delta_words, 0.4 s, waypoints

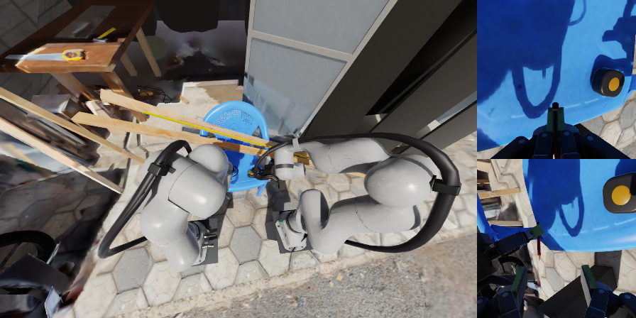R 134 865 353, -73 66 17, 63 75 -20, 67. L -14 946 389, 43 87 23, 86 -47 19, 6. Camera 1009, 4 88 48, 100 -5 0

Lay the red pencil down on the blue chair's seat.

R right 45 up 18 away 4 tipaway 4 ccw 3 tipright 7 open 24 L left 10 down 33 away 28 tipaway 7 cw 8 tipleft 19 close 6
